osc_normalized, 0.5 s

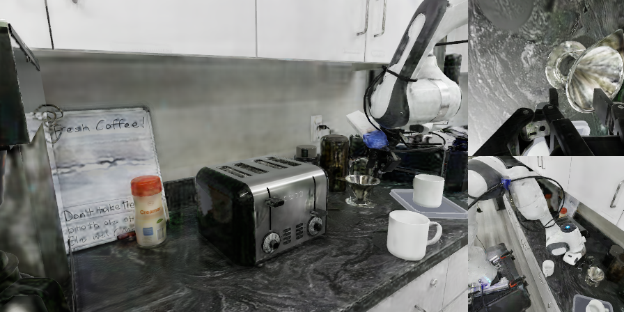R 546 -320 136, 34 -23 -91, 78 -47 41, 42. Camera 143 516 375, 78 -59 -21, -61 -79 -3

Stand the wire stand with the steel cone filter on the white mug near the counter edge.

[0.034, 0.020, -0.059, 0.018, -0.021, -0.065, 0.03]
